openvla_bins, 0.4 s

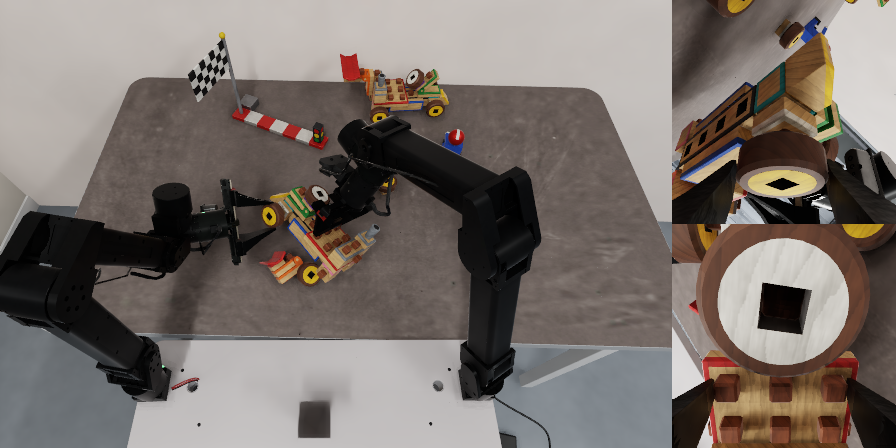R -12 5 830, -51 63 59, 58 -26 77, 77. L -137 -16 832, 91 -17 37, -7 -96 -26, 51. Camera 836, 1 -52 -86

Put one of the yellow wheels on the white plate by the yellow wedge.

128 128 128 128 128 128 105 131 127 131 126 128 130 28
